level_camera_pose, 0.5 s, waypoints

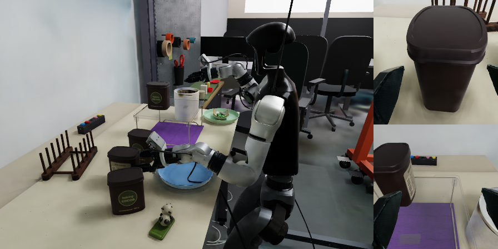R 8 251 1163, -94 23 24, 25 0 97, 85. L -168 431 728, -95 27 15, 15 -1 99, 85. Camera 506, 0 38 92, 100 0 0
R502563541406523524525500597085 L458608432405527515515499599085

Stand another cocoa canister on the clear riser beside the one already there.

R502565541406526524525501597085 L452610433405526515516500599085
